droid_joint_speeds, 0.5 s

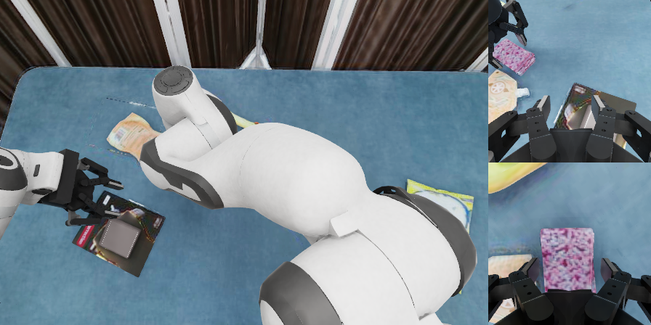R joints 22 46 13 -93 -13 137 30, 579 122 30, 0 0 -100, -56 -83 0, 75. L joints -9 5 27 -143 -48 125 97, 424 272 133, 2 -60 -80, -100 -4 0, 52. Camera 232 -8 874, 36 1 -93, 4 -100 1

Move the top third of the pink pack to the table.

[0.00, 0.00, 0.00, 0.00, 0.00, 0.00, 0.00, 0.11, 0.00, 0.00, 0.00, 0.00, 0.00, 0.00, 0.00, 0.39]
